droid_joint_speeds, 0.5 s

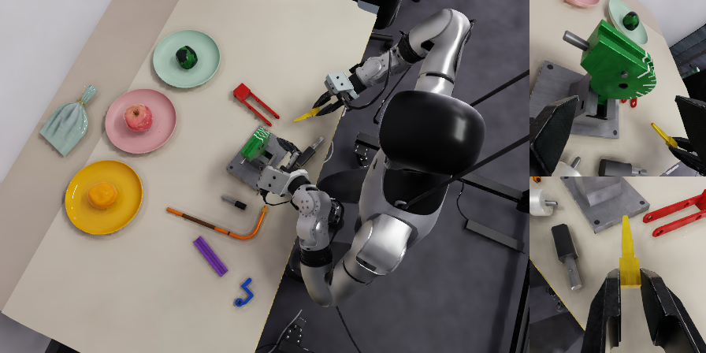R joints -39 -101 89 -21 64 -29 12, 213 -173 63, 55 64 -53, 76 -65 0, 16. L joints -18 33 -25 -47 -92 22 57, 264 14 132, 79 -49 -38, -15 -75 65, 81. Camera 153 304 972, 12 -27 -96, -91 -40 0

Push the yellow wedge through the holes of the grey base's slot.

[-0.41, 0.39, -0.23, 0.33, -0.01, 0.40, 0.59, 1.00, 0.00, 0.00, 0.00, 0.00, 0.00, 0.00, 0.00, 0.00]
